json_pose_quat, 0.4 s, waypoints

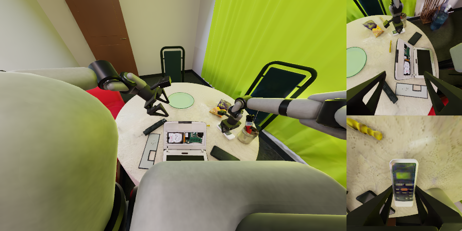R 457 -295 49, 0 2 -100, 37 -93 -2, 48. L 398 96 308, 0 -68 -73, -100 0 0, 89. Base. Camera 61 61 602, 70 1 -71, 0 -100 -1
{"right": {"position": [0.457, -0.295, 0.049], "rotation": [0.008, -0.982, -0.190, -0.001], "gripper": 0.048}, "left": {"position": [0.398, 0.096, 0.308], "rotation": [0.261, 0.658, -0.657, 0.259], "gripper": 0.089}, "base": [0.000, 0.000, 0.000]}

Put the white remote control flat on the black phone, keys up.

{"right": {"position": [0.461, -0.295, 0.075], "rotation": [0.005, -0.982, -0.190, -0.006], "gripper": 0.006}, "left": {"rotation": [0.257, 0.660, -0.657, 0.259], "gripper": 0.090}, "base": [0.000, 0.000, 0.001]}
